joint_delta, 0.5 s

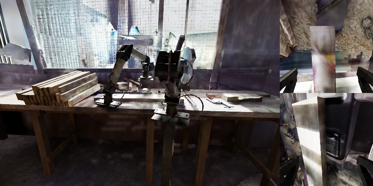R joints 1 38 21 -36 -9 74, 209 -200 95, 60 17 -78, -73 -28 -62, 90. L joints -19 120 98 -63 -3 -37, 404 101 88, 11 2 -99, 31 -95 2, 89. Camera -741 -364 356, 88 40 -27, 42 -91 0

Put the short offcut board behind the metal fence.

L490490437534507484501
